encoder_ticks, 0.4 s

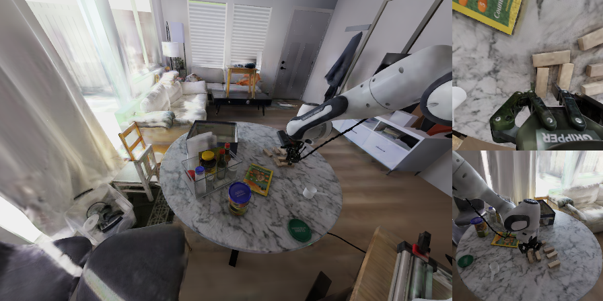R joints -10 40 -14 -100 14 139 99, 604 -268 36, 0 -1 -100, 75 -66 0, 41. Camera 351 457 577, 60 -53 -60, -63 -78 6
1929,2501,1885,906,2203,3635,3170,41

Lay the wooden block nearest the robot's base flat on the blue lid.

1922,2532,1892,916,2213,3656,3160,42
